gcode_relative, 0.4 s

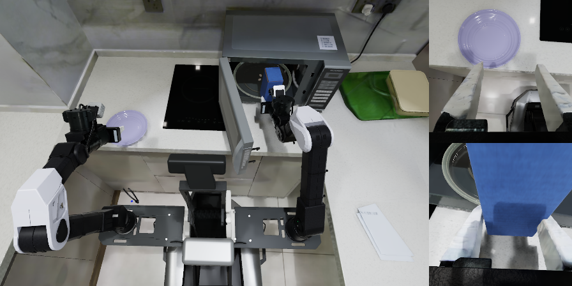R 518 -242 119, 94 8 -32, 9 -100 1, 61. L 276 351 223, 74 1 -67, 1 -100 0, 60. Camera -147 -36 888, 49 3 -87, 4 -100 -2

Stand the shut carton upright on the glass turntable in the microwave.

T1 G91 G1 X40.0 Y6.7 Z-1.6 A0.0 B-0.1 C0.0 S50.0
T2 G91 G1 X0.0 Y0.0 Z0.0 A0.0 B0.0 C0.0 S59.6
